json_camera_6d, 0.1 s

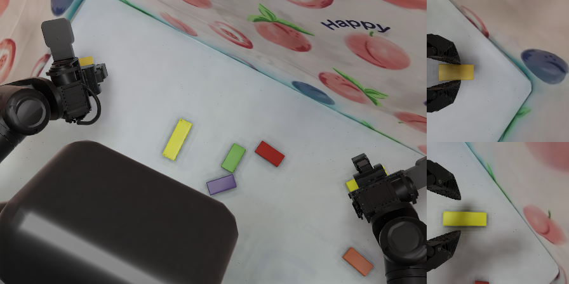R 326 79 1114, 19 -6 98, 43 90 -3, 55. L -277 -156 1166, -9 -29 95, 98 -21 3, 29. Camera 1168, 0 -17 -99
{"right": {"position": [0.326, 0.079, 1.114], "rotation": [0.883, -0.426, -0.198, 0.429, 0.903, -0.029], "gripper": 0.055}, "left": {"position": [-0.277, -0.156, 1.166], "rotation": [-0.192, -0.934, -0.302, 0.977, -0.212, 0.033], "gripper": 0.029}}

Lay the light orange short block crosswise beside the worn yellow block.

{"right": {"position": [0.333, 0.079, 1.115], "rotation": [0.888, -0.416, -0.194, 0.419, 0.908, -0.032], "gripper": 0.055}, "left": {"position": [-0.277, -0.156, 1.166], "rotation": [-0.192, -0.934, -0.302, 0.977, -0.211, 0.033], "gripper": 0.018}}
